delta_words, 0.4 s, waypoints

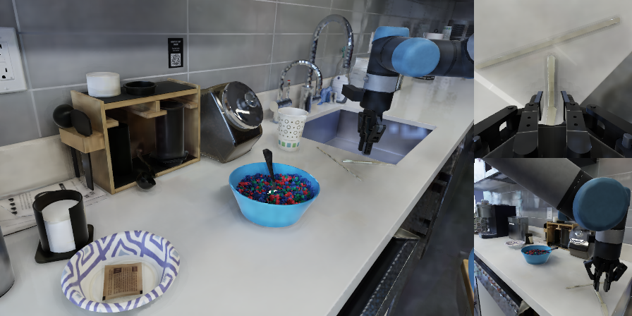R 369 307 820, 0 100 -1, 1 1 100, 23. Camera 356, 2 40 91, 100 -6 0

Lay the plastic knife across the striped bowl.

R right 5 down 30 near 3 tipaway 0
